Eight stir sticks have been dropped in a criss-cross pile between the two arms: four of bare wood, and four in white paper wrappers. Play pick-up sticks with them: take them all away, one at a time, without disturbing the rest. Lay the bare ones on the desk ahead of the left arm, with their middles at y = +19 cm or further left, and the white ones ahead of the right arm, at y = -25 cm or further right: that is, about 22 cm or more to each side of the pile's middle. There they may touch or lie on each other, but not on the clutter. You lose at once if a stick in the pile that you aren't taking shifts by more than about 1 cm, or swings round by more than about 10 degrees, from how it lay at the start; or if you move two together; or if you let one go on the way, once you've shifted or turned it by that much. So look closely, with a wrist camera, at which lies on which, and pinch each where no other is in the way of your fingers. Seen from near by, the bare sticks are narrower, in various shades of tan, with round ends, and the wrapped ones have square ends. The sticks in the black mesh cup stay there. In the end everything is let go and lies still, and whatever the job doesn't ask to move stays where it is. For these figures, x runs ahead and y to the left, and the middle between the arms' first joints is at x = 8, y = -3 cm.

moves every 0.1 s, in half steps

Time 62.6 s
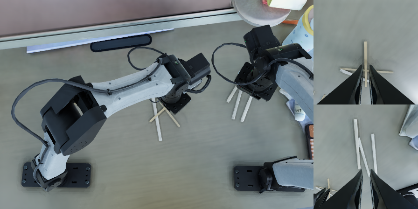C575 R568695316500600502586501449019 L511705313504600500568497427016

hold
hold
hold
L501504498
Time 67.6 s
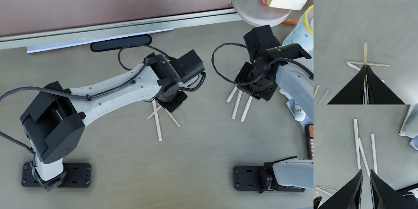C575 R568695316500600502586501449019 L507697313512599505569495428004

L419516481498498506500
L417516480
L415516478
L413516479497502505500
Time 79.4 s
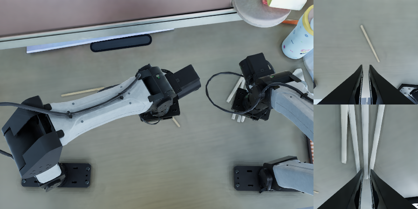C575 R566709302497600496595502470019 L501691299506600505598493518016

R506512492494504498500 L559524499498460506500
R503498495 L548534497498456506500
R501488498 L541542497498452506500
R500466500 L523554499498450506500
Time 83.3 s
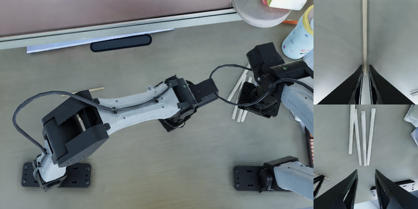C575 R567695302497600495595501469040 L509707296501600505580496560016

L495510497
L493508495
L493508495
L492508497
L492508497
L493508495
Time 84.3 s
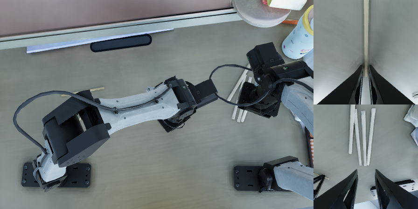C575 R567695302497600495595501469040 L508708296500600505580497560016

hold
L498502499498500499495
L498502499498500499495
L498502499498500499495
L498500499498500499495
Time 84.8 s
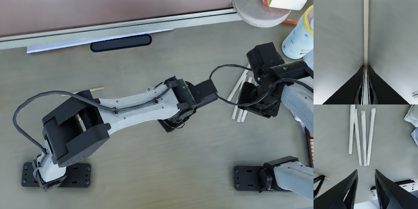C575 R567695302497600495595501469040 L509708296500600505580497560008

L500492500499500497495
L502484501501500496495
L506468502503500492500
L509452504505500486500
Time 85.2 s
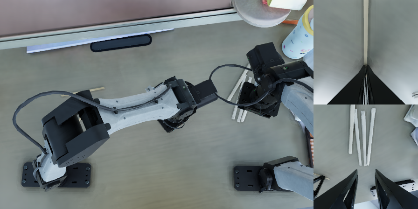C575 R567695302497600495595501469040 L508708296500600505580497560004

L513442506506500485500
L517434507507500483506
L517442507506500485500
L514454507505500486500
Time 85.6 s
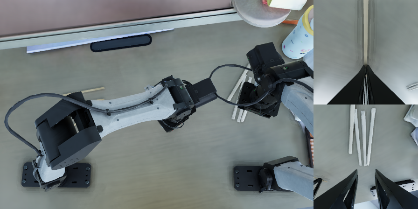C575 R567695302497600495595501469040 L509704296504600507580493560004

L513460506503500488500
L511462505504500491500
L511462505504500491500
L511462505504500491500
L511466505504500491500
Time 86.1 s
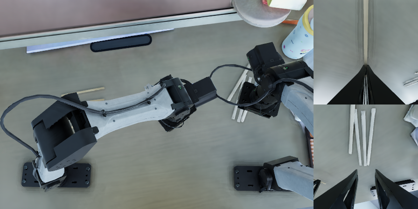C575 R567695302497600495595501469040 L509702296506600508580490560004

L509478504502500494500
L508488503
L508494503
L506496502
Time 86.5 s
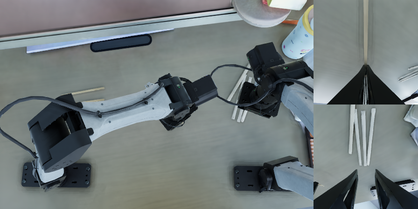C575 R567695302497600495595501469040 L511699297509599509579488560004

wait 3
L498504499
L498504499
L498504499
L498504499
L498504499
L498504499
hold
L483504500499494502500
L467504499499488502500
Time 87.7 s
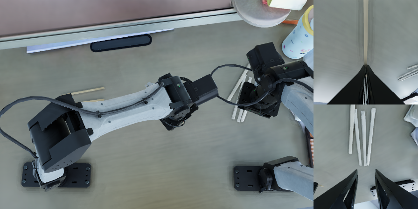C575 R567695302497600495595501469040 L510699297509599508579488560004

L438504499499484502500
L414500502499478502500
L416492510500478500500
L417494508501478498500
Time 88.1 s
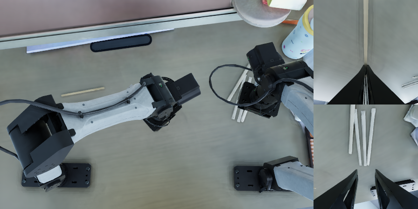C575 R567695302497600495595501469040 L499699296505600507574491566005

L413498506500480500500
L408502503500480500500
L409500506500478500500
L408502503500478500500
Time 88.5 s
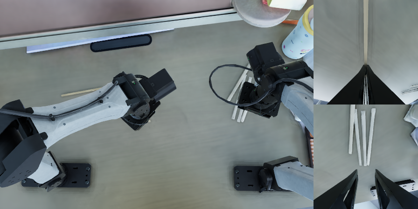C575 R567695302497600495595501469040 L483699296504600507566492575005

L408502503500480500500
L410504501500480500500
L410504501499482502500
L411506499499484502500
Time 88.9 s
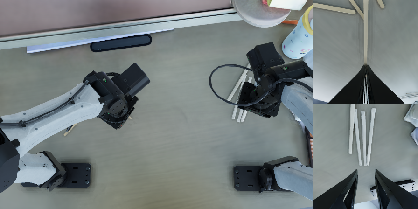C575 R567695302497600495595501469040 L469698297503600508555492583005

L407506497497486501500
L406508496497486501500
L407508494496488502500
L406510492495488504500
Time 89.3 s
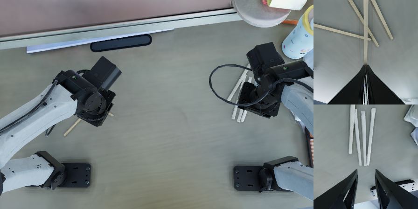C575 R567695302497600495595501469040 L455697298503600508545492589005

L407510490495488504500
L407510490495490504500
L410520489496490502500
L411528488496492502500
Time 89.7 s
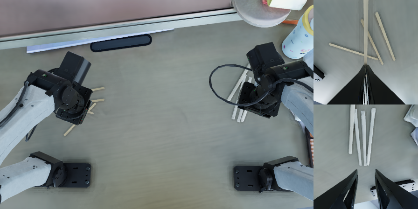C575 R567695302497600495595501469040 L440698298501600507534493594005

L417534487496492502500
L430546489496490502500
L445556492496488502500
L466550486493492503500
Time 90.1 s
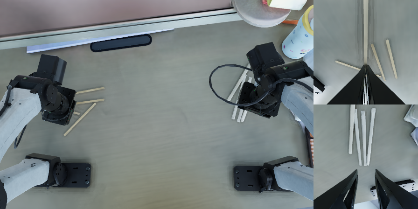C575 R567695302497600495595501469040 L429704298500600506524494597005

L481540482492496502500
L491526484494498501514
L493520485494500501513
L496518485494500501507
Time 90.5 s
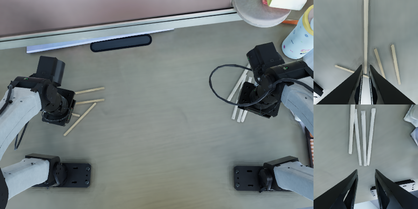C575 R567695302497600495595501469040 L428706297499600505523495597017

L495516487
L495506487
L495498487
L496472488
L497448493
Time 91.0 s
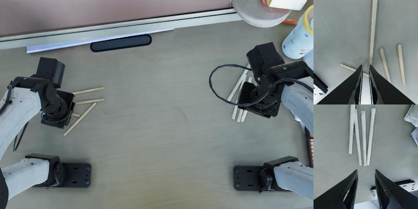C575 R567695302497600495595501469040 L428705294499600500523500597017

L499430512507500500524
L500426522513500499524
L499446516508500498511
L498462513507500500500
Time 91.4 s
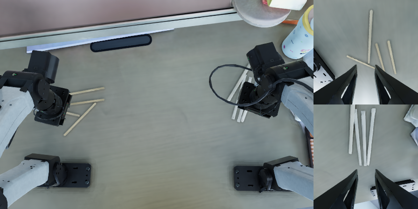C575 R567695302497600495595501469040 L428695295499600502523498597040

L500478510
L500484507
L499488509
L499488509
L499488509
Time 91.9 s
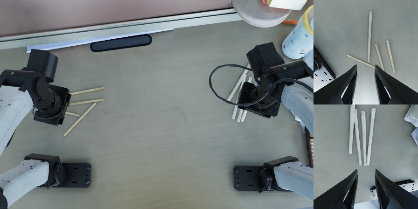C575 R567695302497600495595501469040 L428694295499600502523498597040

L499488509
L500490507
L499494504
hold
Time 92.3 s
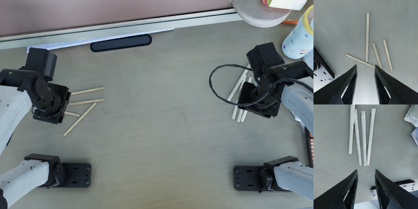C575 R567695302497600495595501469040 L428693296499600504523496597040

hold
hold
hold
hold
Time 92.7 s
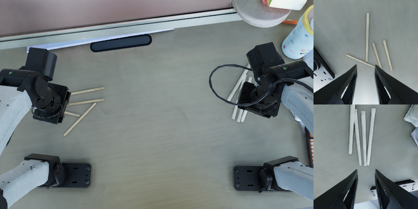C575 R567695302497600495595501469040 L428693296499600504523496597040

hold
hold
hold
hold
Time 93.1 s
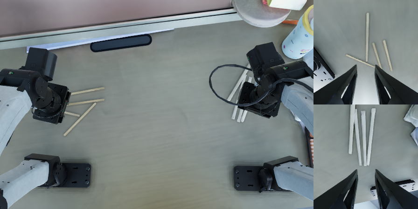C575 R567695302497600495595501469040 L428693297499600504523496597040

hold
hold
hold
hold
